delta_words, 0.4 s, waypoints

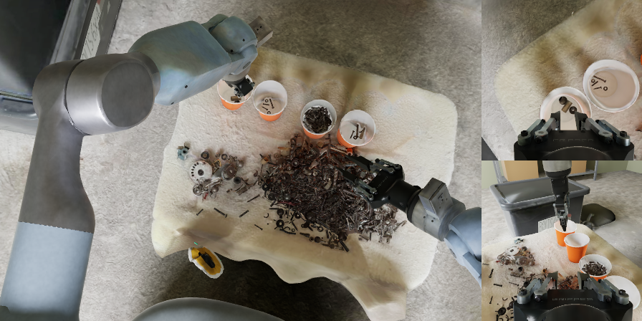R 203 1131 309, -63 54 57, 67 0 74, 30. L -10 1224 504, 3 99 13, 66 7 -75, 22. Camera 1302, 0 96 27, 100 0 0

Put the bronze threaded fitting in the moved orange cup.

R right 0 tipaway 0 open 1 L right 7 up 50 near 42 cw 3 tipright 1 close 1
